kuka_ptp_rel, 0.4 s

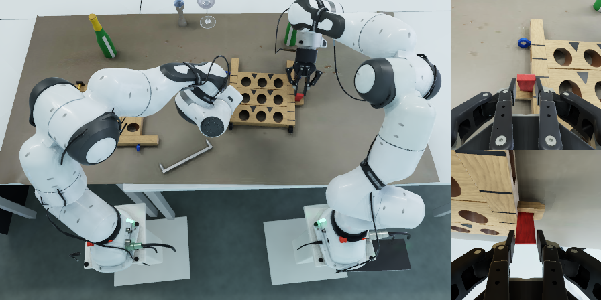R joints -17 38 30 -89 -1 79 18, 470 -288 57, -73 11 -67, -7 -99 -8, 31. L joints -41 12 -10 -130 99 151 -132, 470 -3 54, 74 -10 -67, -7 -99 7, 30. Camera -228 -16 1160, 39 1 -92, -1 -100 -2

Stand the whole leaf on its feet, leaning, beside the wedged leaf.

R: PTP_REL {A1 0.73, A2 -0.27, A3 -1.04, A4 0.00, A5 0.41, A6 -0.09, A7 -0.38}
R: GRIP(43.5)
L: PTP_REL {A1 0.24, A2 0.00, A3 -0.18, A4 -0.11, A5 -0.22, A6 -0.01, A7 0.23}
L: GRIP(43.5)
